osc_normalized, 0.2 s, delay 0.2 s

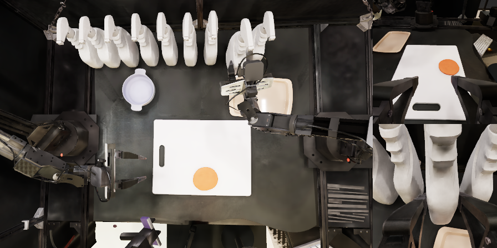R 245 -129 142, 90 16 -42, 17 -99 -2, 38. L -87 161 173, 1 -92 -40, -100 -2 1, 49. Camera 2 -16 856, 7 7 -100, 1 -100 -7

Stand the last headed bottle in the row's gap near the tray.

[0.089, 0.021, -0.055, -0.007, -0.004, -0.079, 1.00, 0.000, 0.000, 0.000, 0.000, 0.000, 0.000, -0.73]
